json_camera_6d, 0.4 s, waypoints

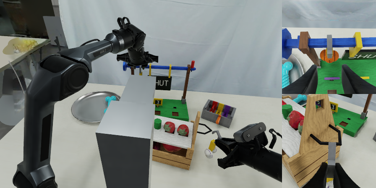R 243 147 535, -42 -10 90, 89 -25 39, 8. L -8 -122 761, 8 28 96, 99 6 -10, 30. Camera 566, 0 -83 -56
{"right": {"position": [0.243, 0.147, 0.535], "rotation": [-0.191, -0.962, -0.194, 0.885, -0.255, 0.389], "gripper": 0.008}, "left": {"position": [-0.008, -0.122, 0.761], "rotation": [0.084, -0.959, 0.271, 0.993, 0.059, -0.100], "gripper": 0.030}}

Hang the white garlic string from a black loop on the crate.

{"right": {"position": [0.236, 0.140, 0.548], "rotation": [-0.200, -0.961, -0.192, 0.890, -0.260, 0.375], "gripper": 0.000}, "left": {"position": [-0.008, -0.122, 0.761], "rotation": [0.083, -0.959, 0.270, 0.993, 0.058, -0.100], "gripper": 0.030}}
